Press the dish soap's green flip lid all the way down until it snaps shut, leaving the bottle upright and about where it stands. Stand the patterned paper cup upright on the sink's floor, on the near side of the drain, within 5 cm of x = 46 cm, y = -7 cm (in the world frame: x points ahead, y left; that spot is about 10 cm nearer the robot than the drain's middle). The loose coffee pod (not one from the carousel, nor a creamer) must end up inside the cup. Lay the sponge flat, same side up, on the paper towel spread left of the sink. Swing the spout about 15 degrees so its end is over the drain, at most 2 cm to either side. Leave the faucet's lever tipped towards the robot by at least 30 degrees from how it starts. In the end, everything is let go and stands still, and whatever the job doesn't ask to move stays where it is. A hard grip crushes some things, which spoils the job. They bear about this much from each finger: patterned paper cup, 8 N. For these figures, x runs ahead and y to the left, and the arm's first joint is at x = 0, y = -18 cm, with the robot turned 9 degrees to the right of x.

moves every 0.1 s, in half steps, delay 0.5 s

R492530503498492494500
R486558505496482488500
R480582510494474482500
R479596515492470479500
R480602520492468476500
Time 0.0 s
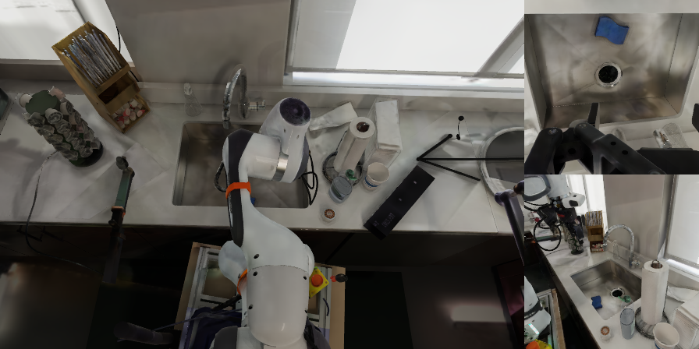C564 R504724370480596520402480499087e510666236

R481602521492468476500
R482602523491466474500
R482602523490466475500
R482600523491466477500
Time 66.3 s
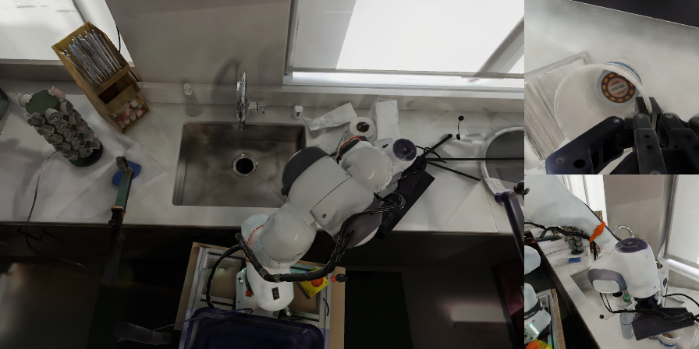C564 R617783383514597522447526419007e539651309

hold
hold
R490492475
R478484449
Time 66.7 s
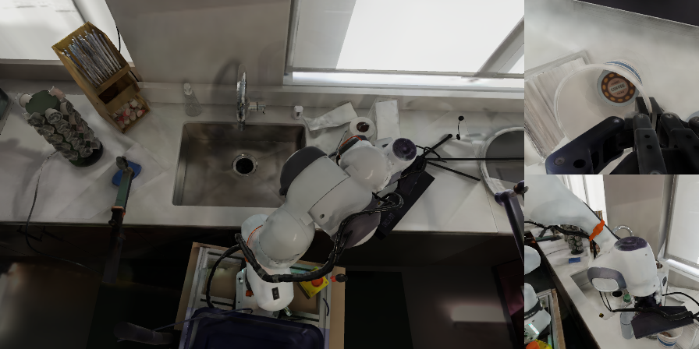C564 R617783382514597522447526419007e538651308

R466476426498498501500
R458468412
R455464407
R452462406496496498500
R449462406494496499500
R451462405
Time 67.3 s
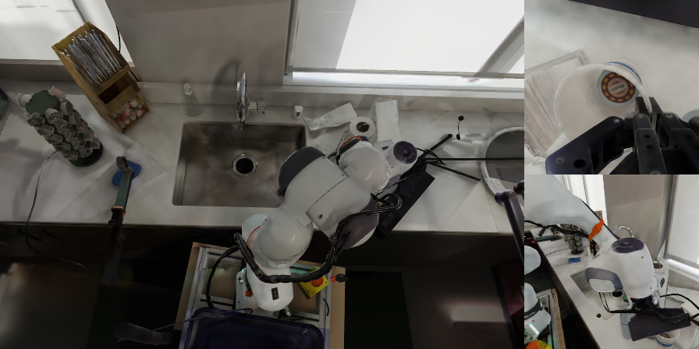C564 R615783378512597523447526419007e535650307

R452462404
R449460409497498500500
R441460415
R436460423498496501500
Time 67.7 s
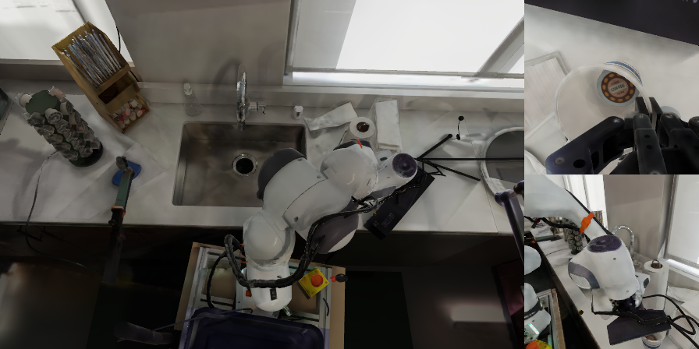C564 R609779366511597522448524418007e523646304

R423458438498488501500
R412458450496478501500
R407458461496472501500
R403460479494464502500
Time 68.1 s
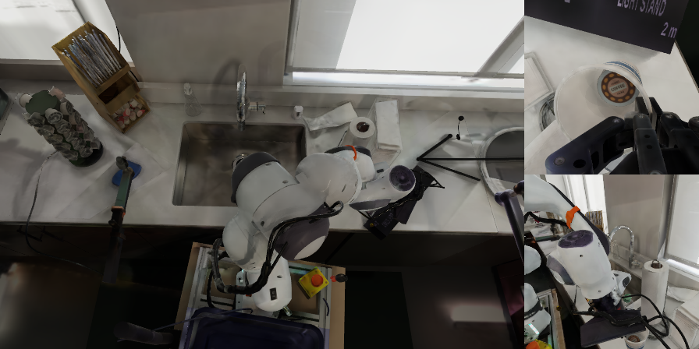C564 R603775352510597520449522417007e509645300

R403464489491458501500
R402470504488452501500
R405476515488450501500
R410490529491454501500e465518431
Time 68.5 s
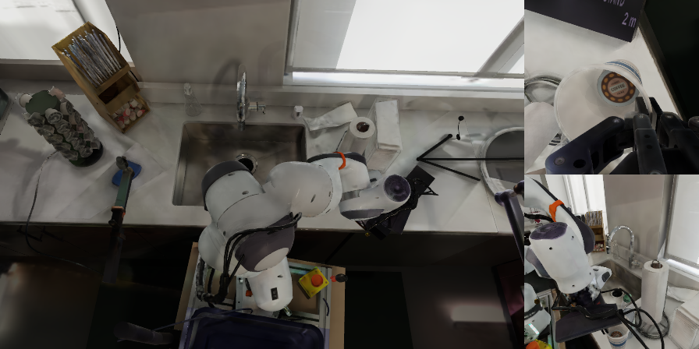C564 R592770343506598518455519413007e493646295

R415500537491456501500e490510435
R417508543492460503500
R425520550495468504500
R433528554497474502500
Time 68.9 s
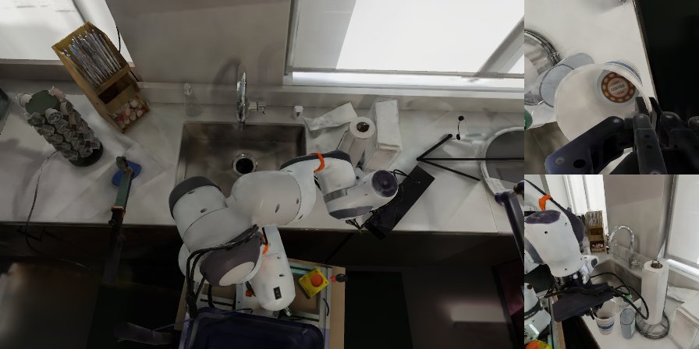C564 R577766344500599515475515404007e481650289

R439534559498480501500
R446544569501484502500e570474504
R450552578501488502500e587466521
R454558583502490503500
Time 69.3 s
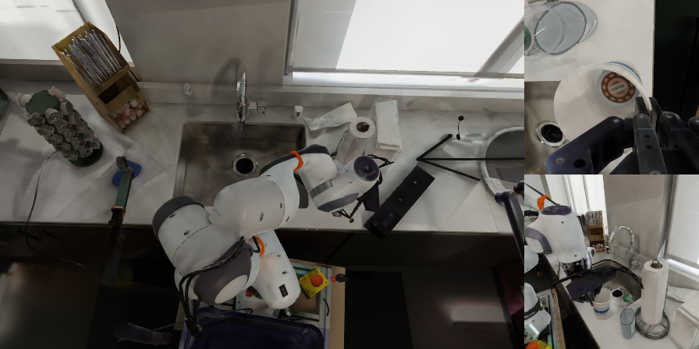C564 R564767351496599512495511401007e477651282

R453562586501490504500
R453564586501490504500
R453562588501490504500
R450562591502490506500
